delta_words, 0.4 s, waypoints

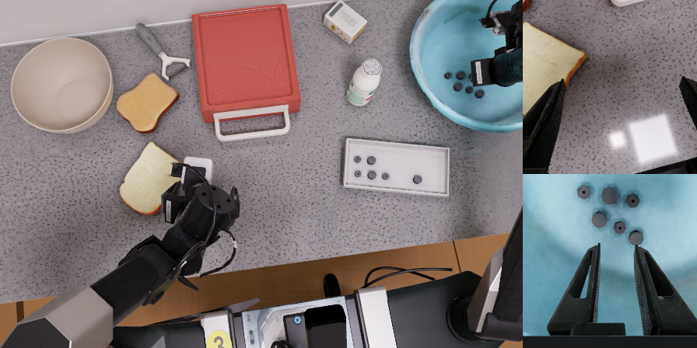R 432 904 395, -3 97 23, 99 0 11, 25. L -96 843 159, 7 77 64, 99 0 -11, 94. Camera 987, 0 98 22, 100 0 0

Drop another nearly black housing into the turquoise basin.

R left 41 up 55 near 61 tipaway 1 ccw 6 open 1 L right 0 open 1
